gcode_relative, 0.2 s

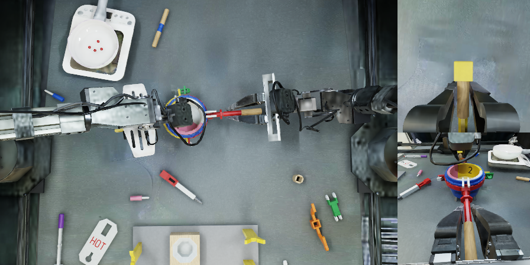R 96 -72 62, -8 96 -25, 100 8 0, 11. L 67 166 62, -3 28 -96, 99 17 2, 12. Camera 0 7 849, 7 0 -100, 0 -100 0

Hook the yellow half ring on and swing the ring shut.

T1 G91 G1 X0.0 Y0.0 Z0.0 A0.0 B0.0 C0.0 S0.0
T2 G91 G1 X4.2 Y-1.1 Z0.4 A0.0 B0.3 C-1.7 S0.0
